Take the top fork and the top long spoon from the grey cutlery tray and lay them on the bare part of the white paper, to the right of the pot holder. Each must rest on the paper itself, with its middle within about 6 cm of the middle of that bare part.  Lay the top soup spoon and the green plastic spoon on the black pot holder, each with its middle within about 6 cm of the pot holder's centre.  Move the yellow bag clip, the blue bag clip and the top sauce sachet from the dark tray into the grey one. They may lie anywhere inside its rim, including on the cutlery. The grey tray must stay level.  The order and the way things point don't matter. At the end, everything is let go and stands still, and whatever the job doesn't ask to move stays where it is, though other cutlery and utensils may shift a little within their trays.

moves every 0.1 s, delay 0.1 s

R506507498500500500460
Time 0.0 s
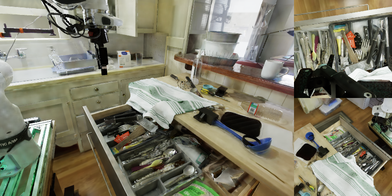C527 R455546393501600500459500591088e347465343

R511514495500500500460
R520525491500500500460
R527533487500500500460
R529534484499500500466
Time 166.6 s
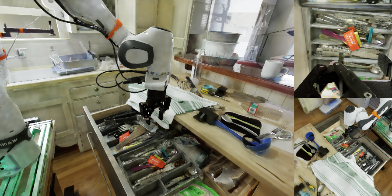C527 R510590374501600499583500555061e406468364

R503501500
R502502500
hold
hold
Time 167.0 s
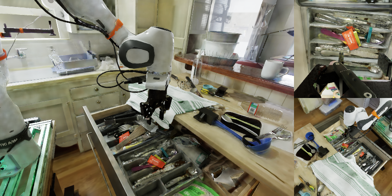C527 R511590374501600499583500555061e406468365

hold
hold
hold
hold
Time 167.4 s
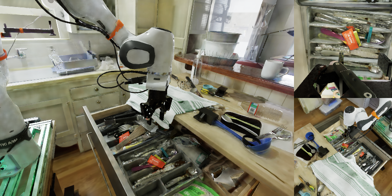C527 R511590374501600499583500555061e407468365

hold
hold
hold
hold
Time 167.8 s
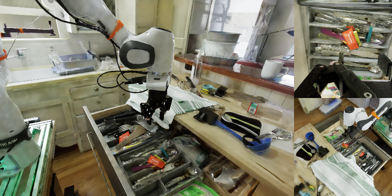C527 R511590374501600499583500555061e407468365

hold
hold
hold
hold
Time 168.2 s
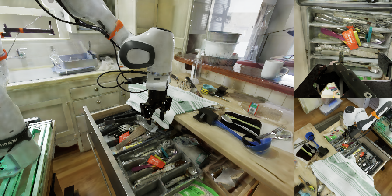C527 R511590374501600499583500555061e407468365

hold
hold
hold
hold
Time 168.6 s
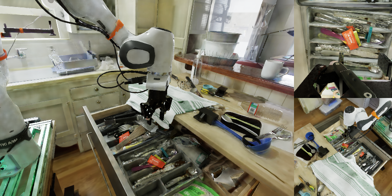C527 R511590374501600499583500555061e407468365

done
